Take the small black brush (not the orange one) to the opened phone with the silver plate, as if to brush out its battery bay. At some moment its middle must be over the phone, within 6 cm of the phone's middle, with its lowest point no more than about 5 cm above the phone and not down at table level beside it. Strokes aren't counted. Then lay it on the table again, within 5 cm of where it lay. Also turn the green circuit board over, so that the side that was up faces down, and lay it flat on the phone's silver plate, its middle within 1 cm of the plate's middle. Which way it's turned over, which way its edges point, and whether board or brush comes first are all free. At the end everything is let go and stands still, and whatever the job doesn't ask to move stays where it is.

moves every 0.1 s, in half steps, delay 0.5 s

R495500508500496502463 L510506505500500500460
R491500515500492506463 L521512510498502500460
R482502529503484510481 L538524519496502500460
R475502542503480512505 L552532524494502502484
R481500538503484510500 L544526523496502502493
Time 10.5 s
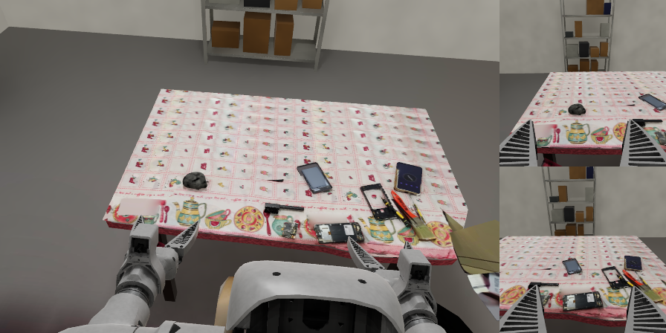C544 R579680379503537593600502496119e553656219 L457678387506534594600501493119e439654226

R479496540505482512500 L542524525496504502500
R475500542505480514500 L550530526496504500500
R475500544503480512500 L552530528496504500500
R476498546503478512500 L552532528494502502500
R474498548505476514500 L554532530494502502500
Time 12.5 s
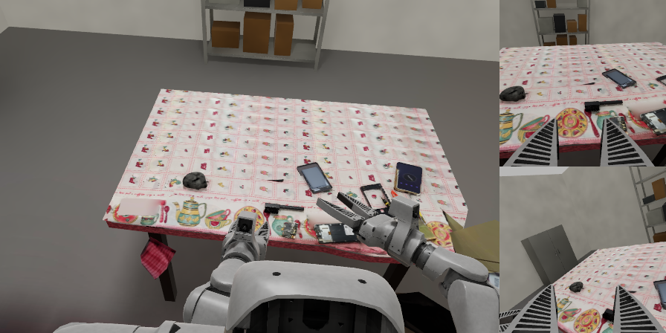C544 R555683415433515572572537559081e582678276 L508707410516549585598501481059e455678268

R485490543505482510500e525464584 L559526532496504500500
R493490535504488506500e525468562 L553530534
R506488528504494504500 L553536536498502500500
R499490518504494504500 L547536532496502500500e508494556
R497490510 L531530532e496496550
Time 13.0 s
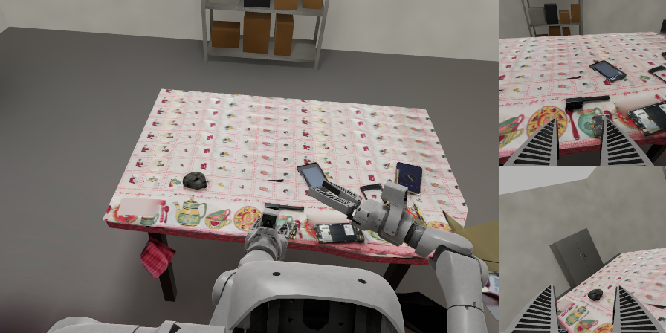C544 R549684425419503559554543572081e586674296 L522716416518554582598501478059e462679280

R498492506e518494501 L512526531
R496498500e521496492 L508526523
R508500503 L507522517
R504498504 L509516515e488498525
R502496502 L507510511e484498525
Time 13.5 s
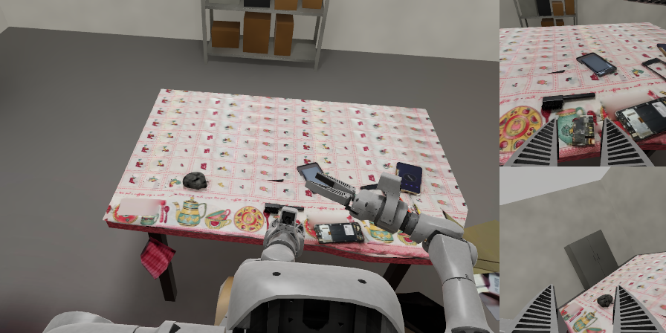C544 R547683431414498551545544578081e589668309 L535725424519557580597500476059e466678291

L499508512
Re519496492 L499508510
Re523496492 L503510508
R506500502 L505510508
L505510508e487498519
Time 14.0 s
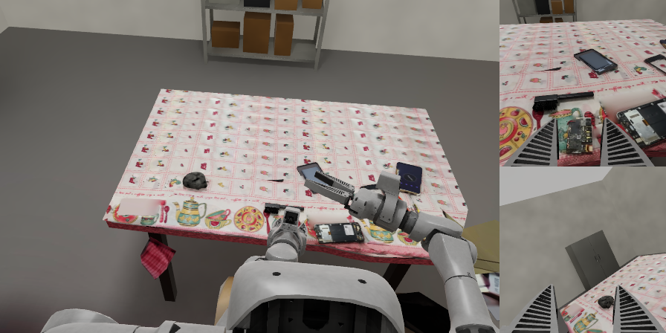C544 R546683431414498551545543578081e591667309 L537731428520557580597500476059e465677298

L504506506e485498517
L496500506
L498498504
hold
hold
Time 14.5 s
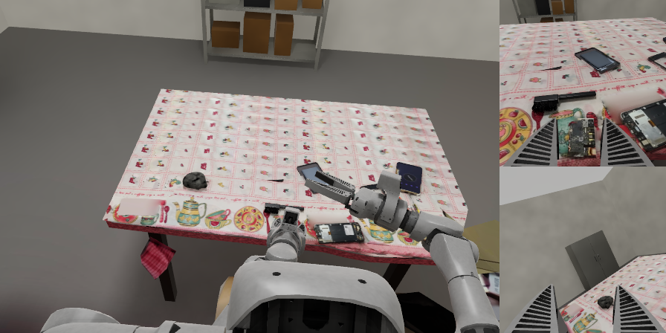C544 R547682431414498551545543578081e594667308 L537733430519557580597501476059e464677301

hold
hold
L500504502
L502510502
L502512504
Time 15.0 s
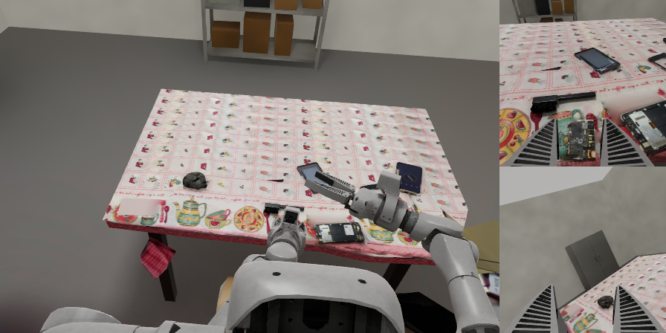C544 R546682431414498551545543578081e594667308 L537734431519557580597501476059e463676303

L502510504500502500500
L504508504e489498513
L504510504e489498513
L499510508
L498508506
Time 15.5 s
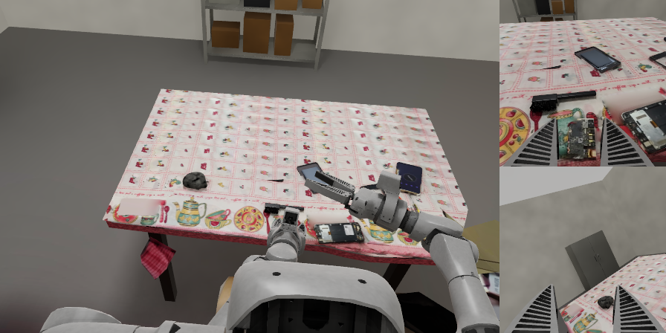C544 R546682431414498551545543578081e594667308 L537735431519557580597501476059e462676303

L502508502
L502510502
L502508502
L504508500
L504510500
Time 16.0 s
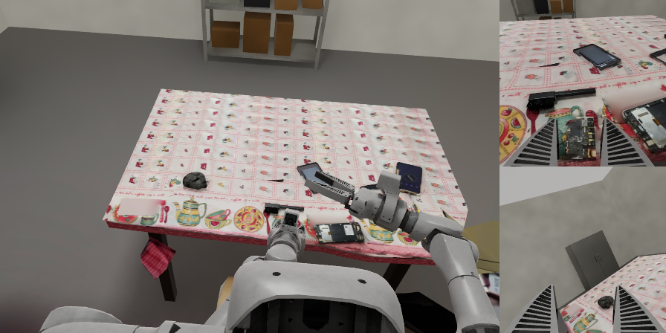C544 R546682431414498551545543578081e594667308 L538738432520557580597501475059e461676306

L504508500e491498509
L504504500e489498509
L496502504
L498504502
L500504500
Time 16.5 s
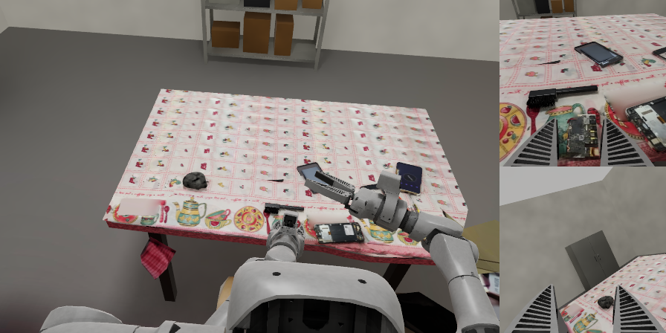C544 R546682431414498551545543578081e594667308 L537740432519557580597501476059e461675306

L502504500
L502504500
L502504500
L500500500
hold
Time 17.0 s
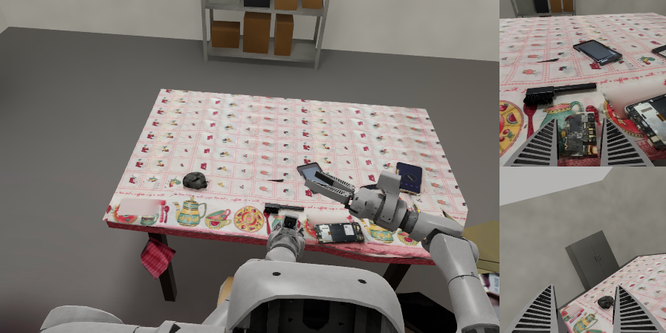C544 R546682431414498551545543578081e594667308 L538741432520557580597501475059e460675308

hold
hold
L500500500500500500472
L500500500500500500472
L500500500500500500486
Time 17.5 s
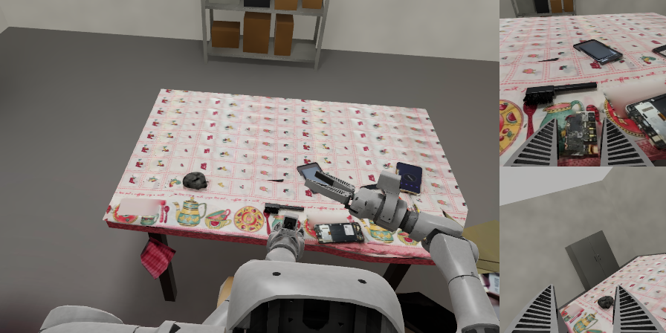C544 R546682431414498551545543578081e594667308 L538742433520556580597501476059e460675308

L500500500500500500495
L500500500500500500495
L500500500500500500495
L500500500500500500505
hold
hold
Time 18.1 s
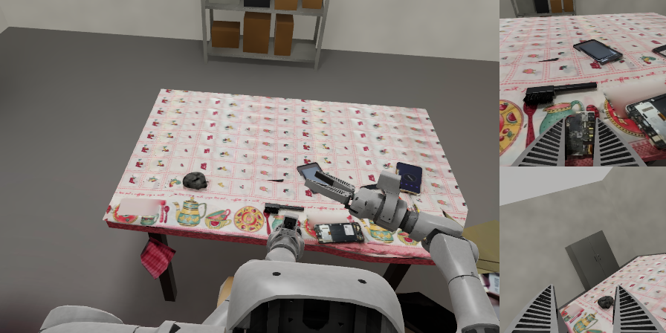C544 R546682431414498551545543578081e594667308 L538742433520556580597501475037e460675308

hold
L500490500
L500478500
L498454502503504492500
L492438505507508485500
L487434507510512479500
L485434507512516473500
L483430509514516471500
L483428509514516471500
L485428507514518471500
L483428509514518471500
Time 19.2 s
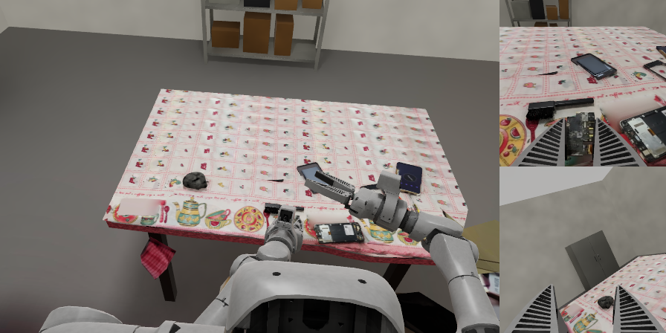C544 R546682431414498551545543578081e594667308 L538731434527552581596495471037e455676305

L483428509514516471500
L485430509514516471500
L485432509512516471500
L483430511512516471500
L483428513514516471500
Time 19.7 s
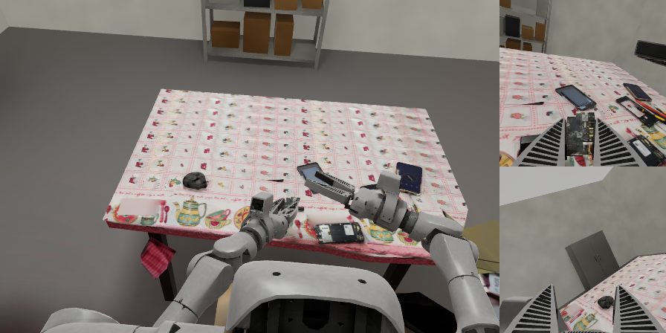C544 R546682431414498551545543578081e594667308 L535713436551533579586474455037e440676301

L483430513514516471500
L485446513510510479500
L489460513507506485500e509498515
L494478506486504477500
L500492504465504467500
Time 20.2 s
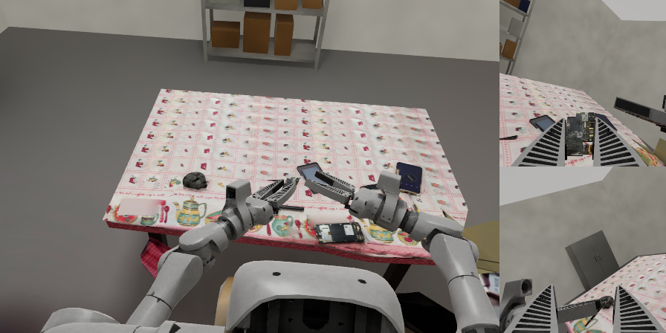C544 R546682431414498551545543578081e594667308 L532695438569508572568459440037e433674302

L506502498446506452500
L504502500433506441500
L508504497427508437500
L512506495427510437500
L514502495429508437500
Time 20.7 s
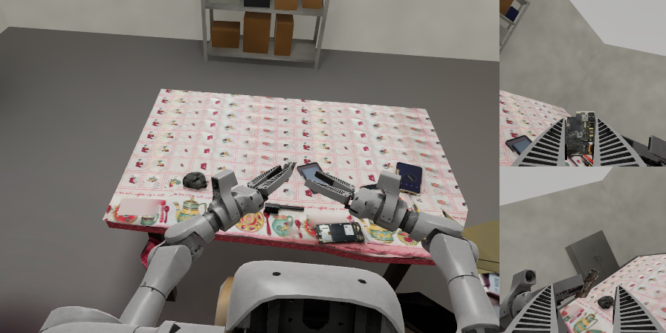C544 R546682431414498551545543578081e594667308 L529685440574493567553444436036e434673305

L516502495429508437500
L517502493429510435500
L518500495429510435500
L520498494429510437500
L518498495429510435500
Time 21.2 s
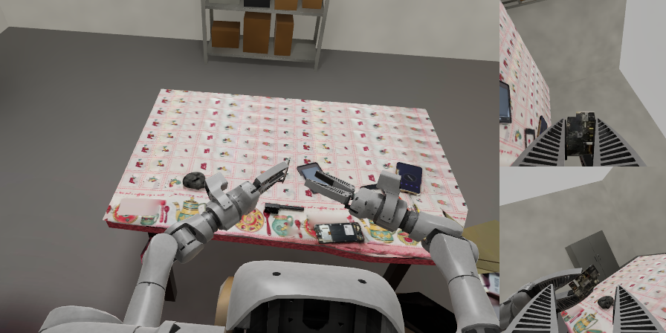C544 R546682431414498551545543578081e594667308 L528685440573494568508402483036e441675304

L514504499440506447500
L512506499451506458500e515502487
L506502500472502476500e493502490
L498516498490502495500
L498508498
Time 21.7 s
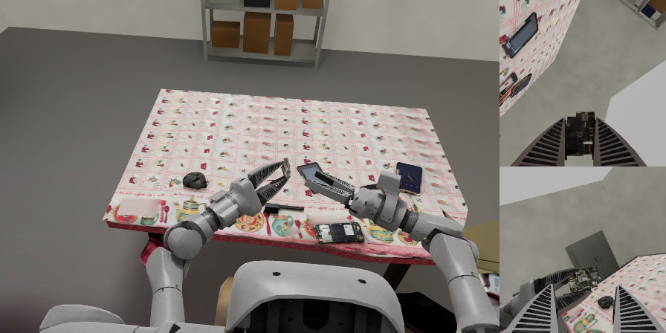C544 R546682431414498551545543578081e594667308 L529684439575494566455422544037e455677304

hold
hold
hold
R483502511
R468502523
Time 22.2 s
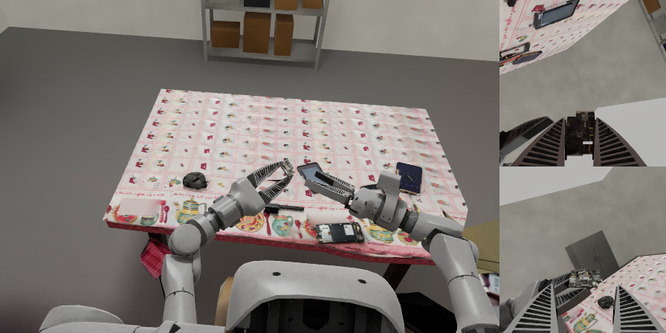C544 R546682431414498551545543578081e594667308 L530685439575494566441451564037e460677302

R456500528
R458500527
R466502523
R473502518e497498508
R481502512e504498502
R493498513
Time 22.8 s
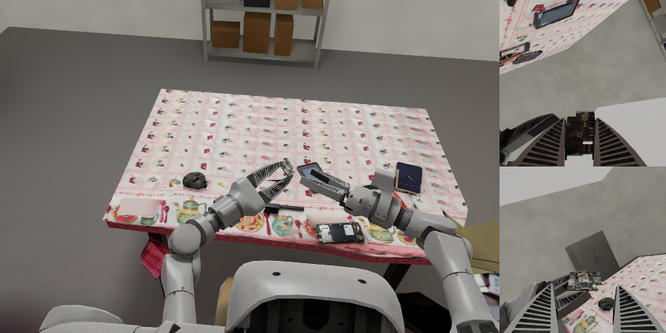C544 R542682434414497551545543578081e592667310 L530684439575494565441451564037e460677302

R491498511
R489498509
R487500507498502500500
R489502507
R486506503
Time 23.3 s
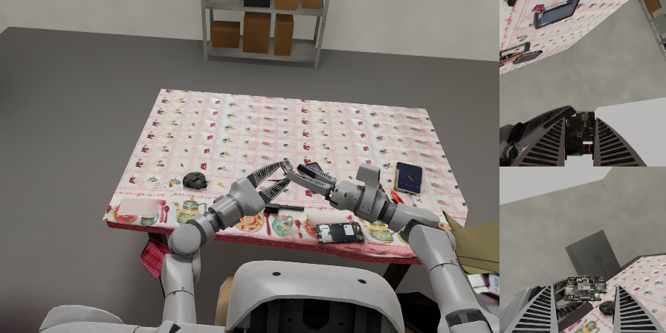C544 R535683438414498550545543578081e590666313 L530684439576494565441451564037e459677302

R486508503
R490506503
R496504500
R498508498
R498508498
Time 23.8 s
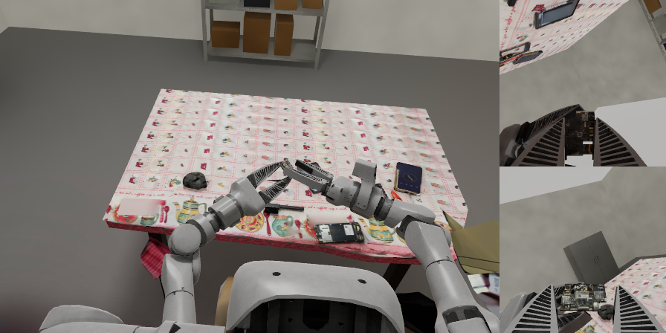C544 R533681441414497552546543578081e589665314 L530684439576494565441451564037e459677302

R498508498
R498508498
R498506498
R498506498
hold
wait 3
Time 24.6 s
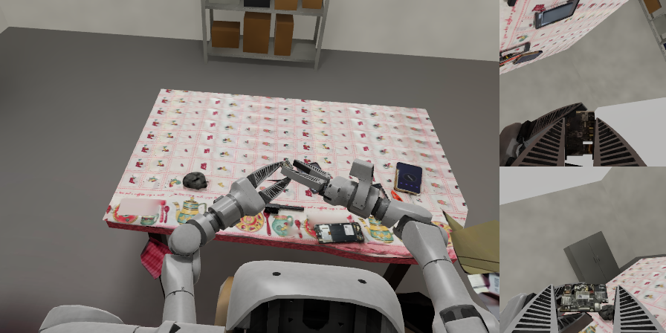C544 R531682441414497552546543578081e588666315 L530684439576494565441451564037e459677302

R500502500500500500470
R500502500500500500470
R500500500500500500487
R500500500500500500491
R500500500500500500491
R502500500500500500491
R500500500
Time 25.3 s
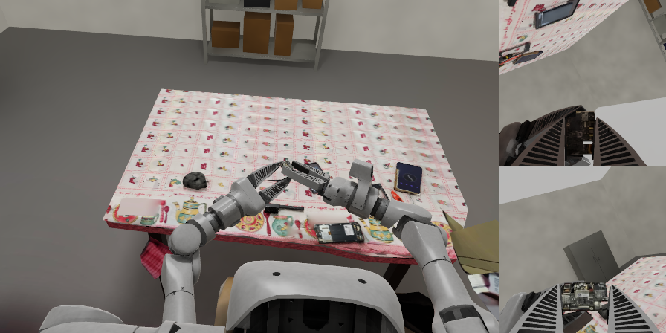C544 R531682441414498551546544578063e588666315 L530684439576494565441451564037e459677302

R500500500
hold
hold
L500500500500500500526
L500500500500500500526
L500500500500500500517
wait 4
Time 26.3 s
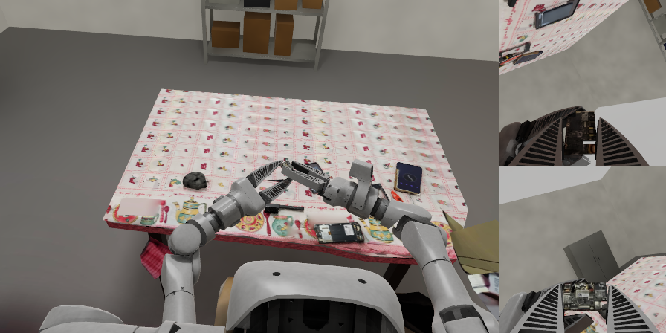C544 R531682441414498551545544578061e588666315 L530684439576494565441451564052e459677302

R504500500 L489502491
R506500498 L479502482
R513506493500504496490 L457504467500498504500
R523514490499508492490 L443506458503498508500e442510450
R523516490498508494490 L447510464501500508500e429506459
R525526488495512490490 L437520467503500518500
R529534490493518485490 L431510467510500523500
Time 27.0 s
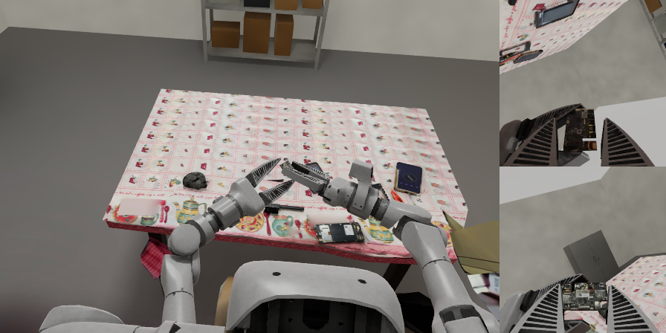C544 R531683441414498552546544577061e588666314 L529684438576494565441451564061e458677301

R525536486493518487490 L441504468510500521500
R523538486493518487490 L443502466510500521500e431492467
R527540488493520485490 L437500465512500525500e419486466
R523536486493518485490 L436508471510500523500
R523540486493518485490 L438502471510500523500
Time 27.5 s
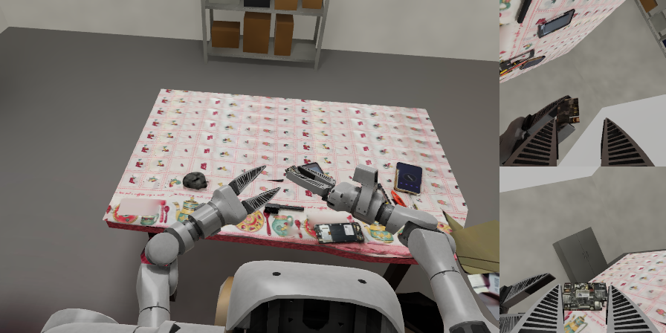C544 R536687440419506558555541573061e591669306 L517684429576497565446443562061e448678292

R527544488493520483490 L437498467512502525500
R523538488493516485490 L445500468512502523500e436476473
R523538488493516485490 L445502468512502525500e430470471
R529540490493520483490 L437500465512502527500
R523536488493518485490 L442498470512500523500
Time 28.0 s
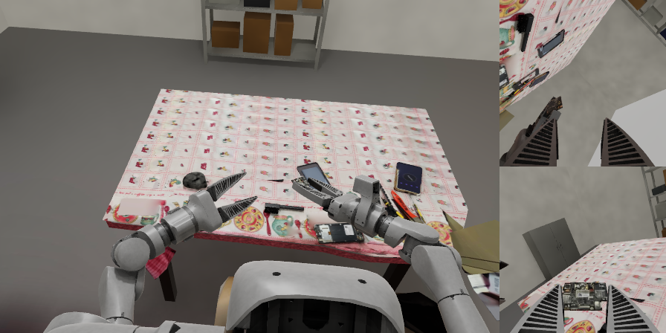C544 R543697438433521572573535558061e594673292 L501683421576506564459427555061e432676284

R521536488493518487490 L445500468512500523500
R525538492493520485490 L439500467512502525500e443462466
R521534490495518484490 L446500470510502523500e444460470
R517536489495518484490 L443502468510502525500
R521542488493520483490 L439498465514502527500
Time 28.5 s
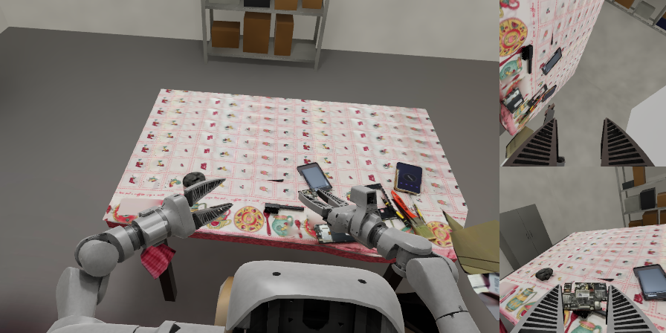C544 R549706436448533579585527545061e593674284 L488682414575514564475416548061e420671278

R517536489493516487490 L447500468512502523500
R517534491493516487490 L449500468510502523500
R523540490493520485490 L441498466512502525500
R517536491495518486490 L447498468512502523500
R515534491495512490490 L458502473510502519500e482474471
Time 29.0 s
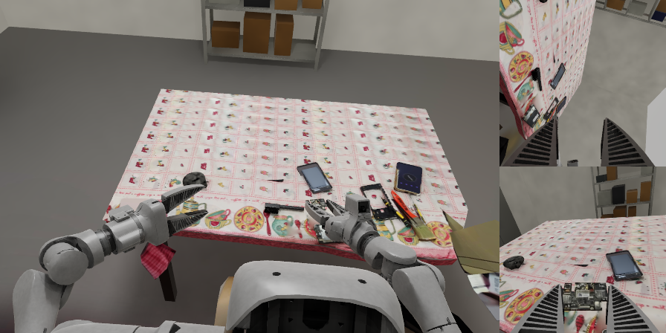C544 R556715434468543584595515528061e589676278 L473681407572523566494408539061e410663271

R515534491496508494490 L464500477507502515500e484476475
R515534493498506496490 L466502479507500513500
R512526495498504496490 L473500484507500511500
R510518497500504496490 L481500487505500510500
R508510499 L487500491502500506500
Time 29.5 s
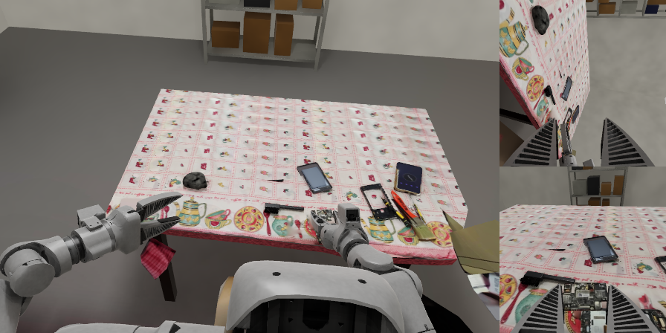C544 R562724432489551585599503511061e582678276 L458680399567530568514405528061e405657263

R506508500 L489500493502500506500e489486493
R506510498 L490500495e489486493
R504512498 L488500495502500506500
R504510498 L486500497
R504510500 L490500495502500504500
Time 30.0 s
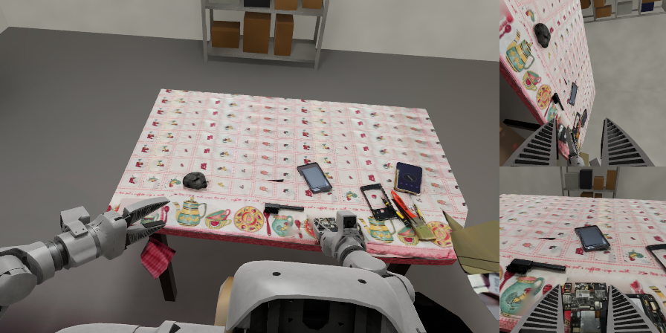C544 R565731431493553585600500508061e580678275 L452680396564533569522406524061e404654259

R504510500 L490502495502500504500
R502506500 L492502497e492488495
L496500498e492488497
L494504500
L496502502
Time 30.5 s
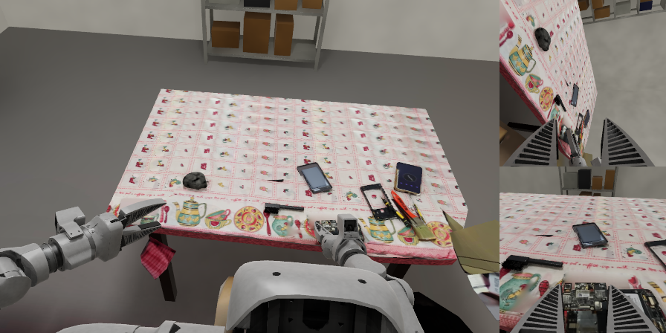C544 R567733430494553585600500507061e580678275 L450680394564534569526406522061e403653258

L496502502
L496502502
hold
hold
R500508498
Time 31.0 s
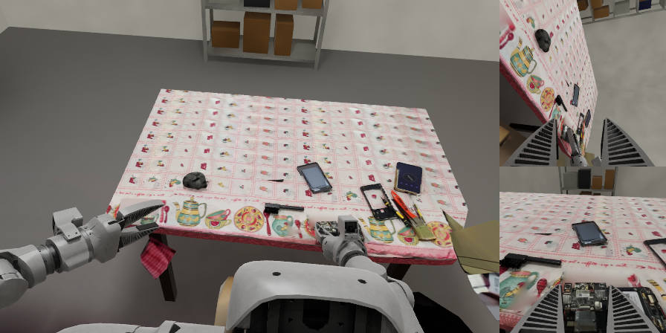C544 R567734430494553585600500508061e580678275 L449680394564534569527406522061e402651257

R500516498
R500518498
R500514500
R498512500
R498510500
R498510500
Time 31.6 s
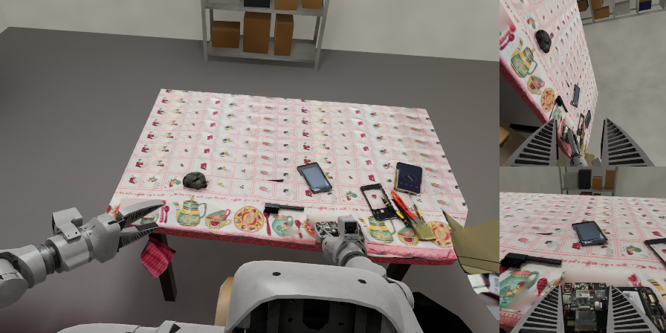C544 R567735430494553585600500508061e580678274 L449680394563534570527406522061e402651257

R500510500
R498504500
hold
hold
hold
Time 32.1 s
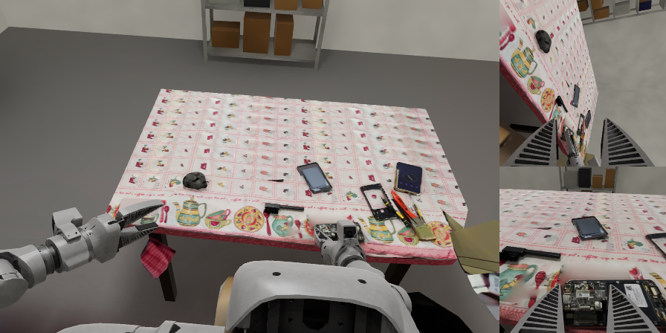C544 R567739430494553585600499508061e580679274 L449680394563534570527406522061e402651257

hold
R500498502500502500514
R500500502500502500513
R502494500500500500510
R502488500
R488474503496502500500
R477466508492504501500
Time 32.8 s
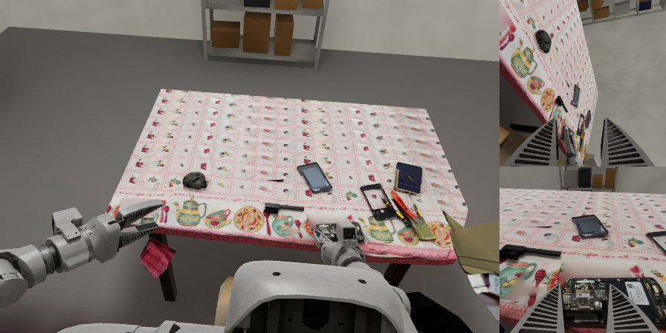C544 R567740430494553585600500507063e579679274 L449680394563534570527406522061e402651257

R456468526492506501500
R441476537490506501500
R439484535490506503500
R441484539492506503500
R433488539490506503500
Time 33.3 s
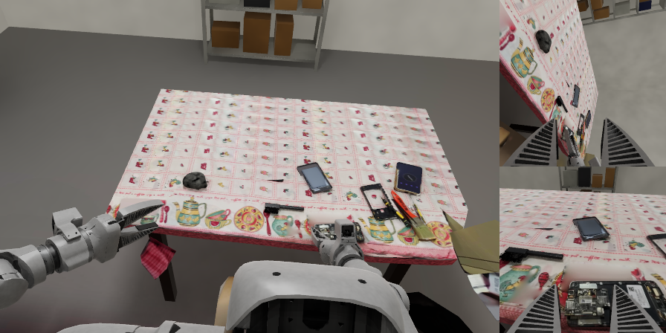C544 R565737430495554584600499507072e578679275 L449680394563534570527406522061e402651257

R437488537490506501500
R435486537490506501500
R433486539490506501500
R437484539490506501500
R445488534492504503500
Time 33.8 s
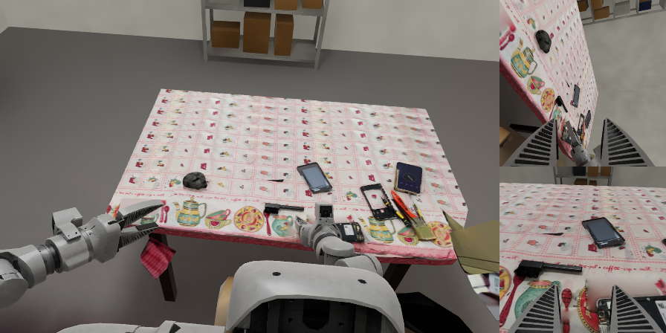C544 R552733436499561579600499501072e566678287 L449680394563534570527406522061e402651257

R452494530
R462496525496502500500
R470494522
R475492520498502500500
R485494515
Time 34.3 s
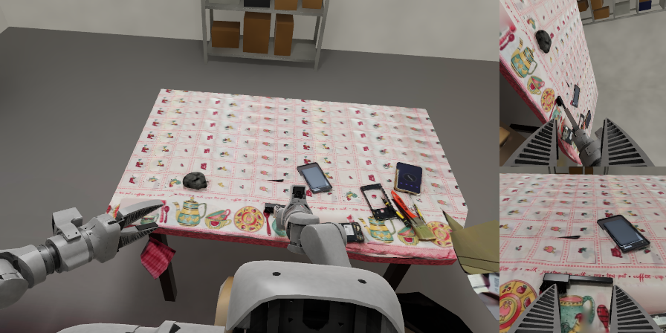C544 R536732445503568573600500496072e551672303 L449680394563534570527406522061e402651257

R489494513
R493498511
R491500511
R491500511e509496515
R491498511e511496515
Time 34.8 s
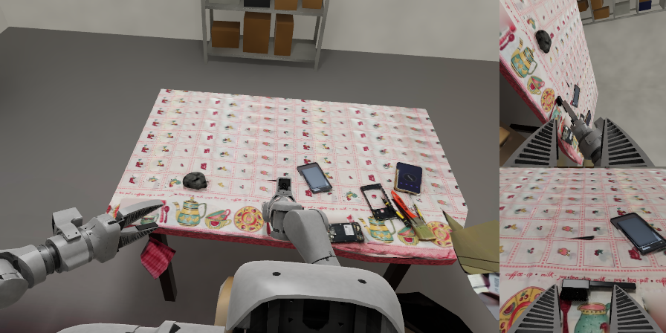C544 R529733449503571571600500495072e545667309 L449680394563534570527406522061e402651257

R497500512
R497498508
R496496504
R496496504
R496496504
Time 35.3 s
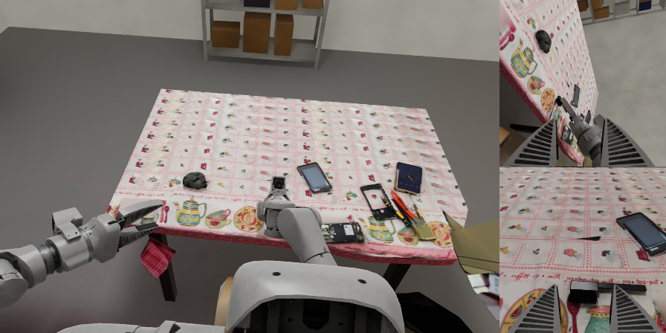C544 R526734450503571571600500495072e545666311 L449680394563534570527406522061e402651257

R496494504
R496494504
R498496502
hold
hold
